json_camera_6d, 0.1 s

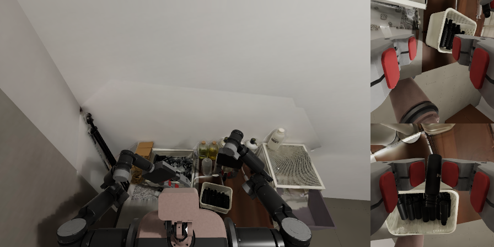R 261 341 1169, 2 69 73, 95 21 -23, 16. L -14 366 1039, 58 55 60, 81 -39 -44, 66. Camera 1223, -2 -69 -73
{"right": {"position": [0.261, 0.341, 1.169], "rotation": [0.314, -0.696, 0.646, 0.949, 0.213, -0.232], "gripper": 0.016}, "left": {"position": [-0.014, 0.366, 1.039], "rotation": [0.009, -0.741, 0.671, 0.813, -0.385, -0.436], "gripper": 0.066}}

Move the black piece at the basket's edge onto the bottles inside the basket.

{"right": {"position": [0.261, 0.341, 1.169], "rotation": [0.314, -0.696, 0.646, 0.949, 0.213, -0.232], "gripper": 0.015}, "left": {"position": [-0.014, 0.366, 1.039], "rotation": [0.009, -0.741, 0.672, 0.813, -0.385, -0.436], "gripper": 0.064}}
